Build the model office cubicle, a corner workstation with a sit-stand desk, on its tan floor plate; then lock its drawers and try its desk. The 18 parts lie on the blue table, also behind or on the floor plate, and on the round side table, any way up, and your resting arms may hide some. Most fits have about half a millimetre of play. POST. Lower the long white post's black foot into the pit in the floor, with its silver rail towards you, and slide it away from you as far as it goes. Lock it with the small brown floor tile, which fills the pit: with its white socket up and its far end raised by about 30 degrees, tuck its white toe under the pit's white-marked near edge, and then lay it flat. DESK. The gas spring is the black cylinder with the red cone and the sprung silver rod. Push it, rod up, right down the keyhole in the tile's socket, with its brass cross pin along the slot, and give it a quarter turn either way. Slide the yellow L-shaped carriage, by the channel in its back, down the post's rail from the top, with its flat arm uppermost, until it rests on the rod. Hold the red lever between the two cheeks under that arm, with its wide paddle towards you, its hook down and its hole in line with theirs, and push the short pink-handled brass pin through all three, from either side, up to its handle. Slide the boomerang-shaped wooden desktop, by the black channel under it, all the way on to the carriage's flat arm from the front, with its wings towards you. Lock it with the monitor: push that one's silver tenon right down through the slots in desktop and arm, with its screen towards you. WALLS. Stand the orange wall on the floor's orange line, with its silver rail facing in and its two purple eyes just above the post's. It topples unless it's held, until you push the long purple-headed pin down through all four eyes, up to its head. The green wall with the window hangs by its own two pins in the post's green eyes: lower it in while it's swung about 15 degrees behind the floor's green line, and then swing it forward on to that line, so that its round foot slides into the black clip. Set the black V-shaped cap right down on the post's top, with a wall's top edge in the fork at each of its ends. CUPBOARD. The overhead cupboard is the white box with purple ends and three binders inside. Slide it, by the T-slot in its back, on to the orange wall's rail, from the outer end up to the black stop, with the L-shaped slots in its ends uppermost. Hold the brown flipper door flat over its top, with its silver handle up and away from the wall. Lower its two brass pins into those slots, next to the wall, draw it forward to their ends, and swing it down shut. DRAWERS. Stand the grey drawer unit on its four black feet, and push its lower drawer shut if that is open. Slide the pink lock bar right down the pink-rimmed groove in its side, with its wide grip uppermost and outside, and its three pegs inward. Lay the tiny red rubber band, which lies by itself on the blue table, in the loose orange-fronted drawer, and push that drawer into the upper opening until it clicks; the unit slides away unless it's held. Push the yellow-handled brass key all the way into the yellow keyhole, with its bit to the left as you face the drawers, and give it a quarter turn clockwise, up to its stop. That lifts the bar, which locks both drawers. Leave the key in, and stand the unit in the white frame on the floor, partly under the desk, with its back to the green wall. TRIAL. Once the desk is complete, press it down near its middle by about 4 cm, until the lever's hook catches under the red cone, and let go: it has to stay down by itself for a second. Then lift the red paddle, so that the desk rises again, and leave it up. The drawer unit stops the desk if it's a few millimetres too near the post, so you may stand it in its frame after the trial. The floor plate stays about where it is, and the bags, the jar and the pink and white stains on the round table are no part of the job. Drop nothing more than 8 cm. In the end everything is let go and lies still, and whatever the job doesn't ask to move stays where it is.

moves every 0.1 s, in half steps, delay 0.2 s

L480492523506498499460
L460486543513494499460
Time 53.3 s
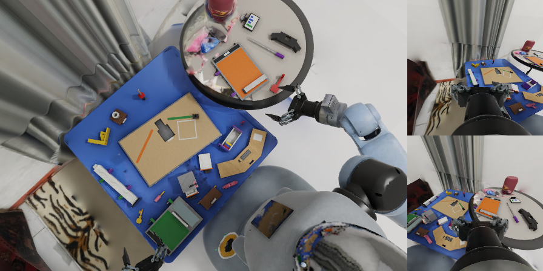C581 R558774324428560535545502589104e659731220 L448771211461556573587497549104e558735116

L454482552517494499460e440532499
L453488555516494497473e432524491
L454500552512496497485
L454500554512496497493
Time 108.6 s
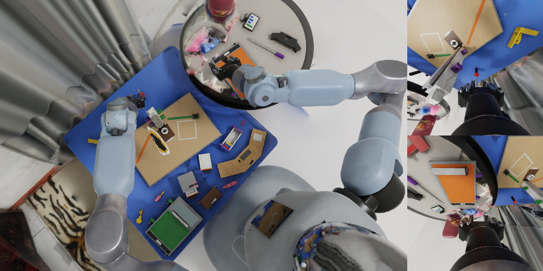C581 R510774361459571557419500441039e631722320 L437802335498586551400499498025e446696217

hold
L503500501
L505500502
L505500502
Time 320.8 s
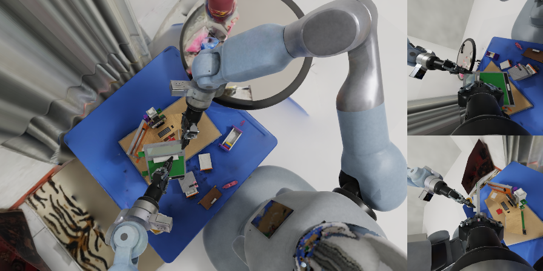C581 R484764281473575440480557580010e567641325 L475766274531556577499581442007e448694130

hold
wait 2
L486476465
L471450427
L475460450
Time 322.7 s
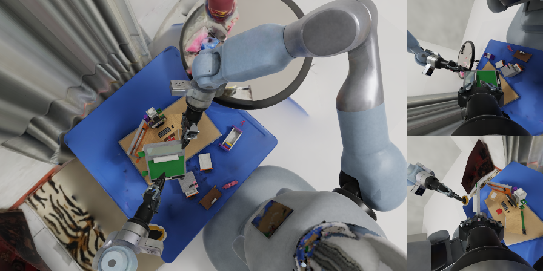C581 R484764281473575440480557580010e567641325 L470760258531555577498582442016e459685116

L482504438
L489504461
L489504467
L491502467
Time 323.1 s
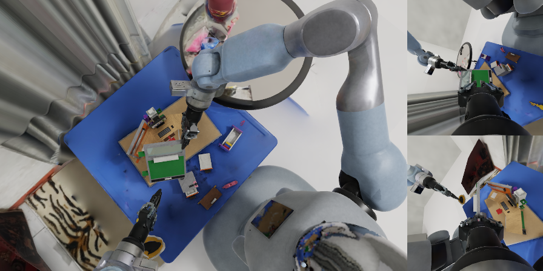C581 R484764281473575440480557580010e567641325 L467759247531555577498582442016e466680109

L486504465
L489504472
L492504477
L493504481
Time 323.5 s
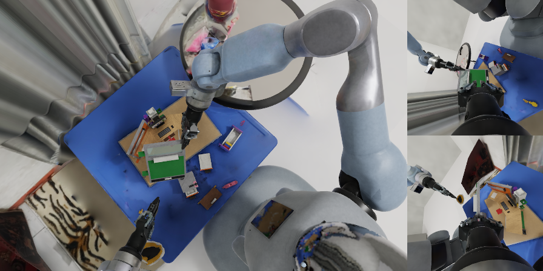C581 R484764281473575440480557580010e567641325 L465760240531555577499582442016e470677106

L492504484
L493502485
L495502485
L495502485e504484498
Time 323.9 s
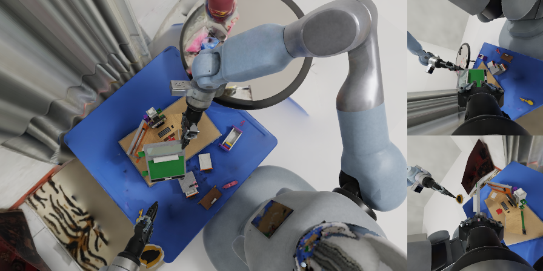C581 R484764281473575440480557580010e567641325 L465760237531555577499582442016e472676105

L495504489e501484502
L497504493
L497502495
L497502497
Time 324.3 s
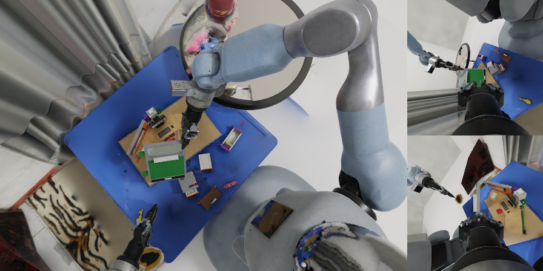C581 R484764281473575440480557580010e567641325 L464760235531555577499582442016e473674104

hold
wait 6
R500454500
R500410500
R495384504
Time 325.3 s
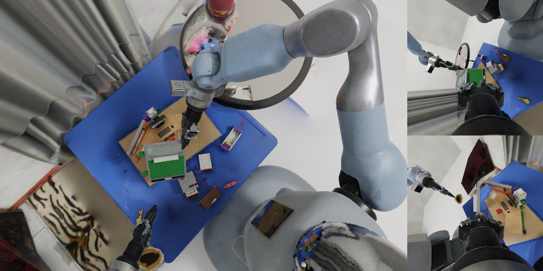C581 R484763281473575440480557580010e568640324 L464760235530556577499581442016e473674105

R499386503
R517392514
R534398526e557438461
R543406540e557440456
